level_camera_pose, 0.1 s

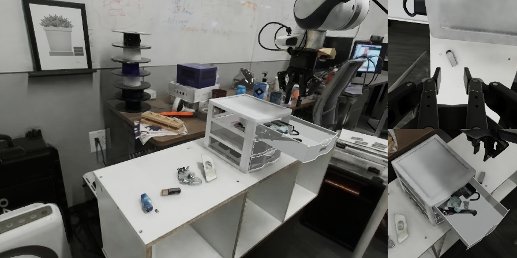R 341 211 749, 1 100 1, -68 0 73, 36. Camera 393, 3 40 91, 100 -7 0
R585553437501600501432500573036

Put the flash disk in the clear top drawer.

R588561440500600501421500561037
